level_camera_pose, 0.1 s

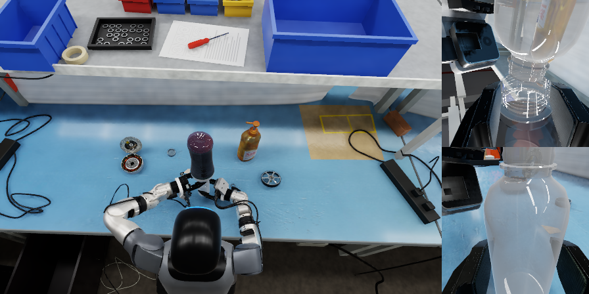R -50 1004 405, -93 9 36, 37 0 93, 49. L -48 917 408, 91 6 41, -42 16 89, 38. Camera 1066, 2 86 51, 100 -3 0
R488751351407509536537500593049 L488729352591506541458516589038

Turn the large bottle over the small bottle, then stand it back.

R488751351407509536537500593007 L488729352591505542458516589000
